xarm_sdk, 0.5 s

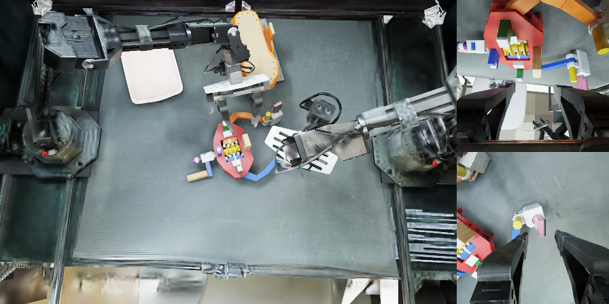R -52 -140 120, 23 -13 -96, -46 -89 1, 30. L 22 -12 118, -68 -18 -71, 28 -96 -3, 49. Camera -284 22 937, 28 0 -96, 2 -100 1
right.set_servo_cartesian([-51.9, -140.4, 120.4, 179.3, -15.3, -27.3])
right.set_gripper_position(367)
left.set_servo_cartesian([21.7, -12.4, 118.0, -177.8, 44.6, 17.7])
left.set_gripper_position(605)

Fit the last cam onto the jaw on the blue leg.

right.set_servo_cartesian([-51.9, -140.2, 120.5, 179.3, -15.2, -27.2])
left.set_servo_cartesian([22.2, -15.3, 108.3, -176.6, 45.4, 19.1])
left.set_gripper_position(610)
